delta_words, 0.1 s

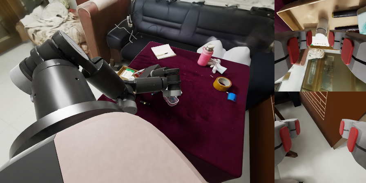R 677 735 -145, 64 66 39, 52 -1 -85, 106. L -29 701 675, -46 69 56, -67 15 -73, 48. Base. Head 58 52. Camera 776, 0 79 61, 100 0 0

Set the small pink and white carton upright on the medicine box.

R right 0 tipaway 0 L left 1 up 20 tipaway 1 ccw 7 tipright 5 close 2 B500500500 E499500
